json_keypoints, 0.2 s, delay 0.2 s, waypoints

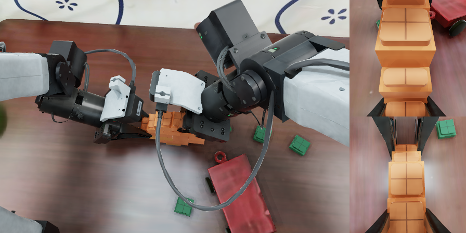R 238 12 108, 3 52 -85, 100 -6 0, 30. L 243 88 55, -5 -84 -54, -100 5 1, 29. Camera 54 4 566, 39 5 -92, 6 -100 -3
{"right": {"points": [234.5, -50.3, 210.5, 212.8, 13.5, 108.1, 263.0, 10.4, 107.9]}, "left": {"points": [249.5, 189.3, 119.5, 218.5, 89.8, 55.1, 267.6, 87.1, 54.4]}}

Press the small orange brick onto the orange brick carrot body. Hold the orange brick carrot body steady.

{"right": {"points": [226.4, -60.2, 188.5, 211.2, -8.4, 80.8, 231.1, -9.8, 79.2]}, "left": {"points": [248.9, 189.8, 118.6, 233.6, 89.0, 54.5, 253.6, 88.2, 54.2]}}
